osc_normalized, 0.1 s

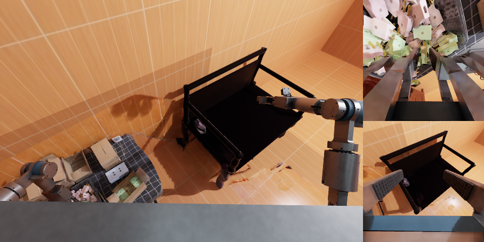R 639 -398 468, 76 1 -65, 0 -100 -1, 93. L 221 531 73, -22 -13 -97, -2 -99 14, 24. Base. Camera 54 1 1048, 61 1 -79, 1 -100 0

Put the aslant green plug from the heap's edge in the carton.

[0.000, 0.000, 0.000, 0.000, 0.000, 0.000, -0.99, 0.000, 0.000, 0.000, 0.000, 0.000, 0.000, 1.00, 0.000, 0.000, 0.000]
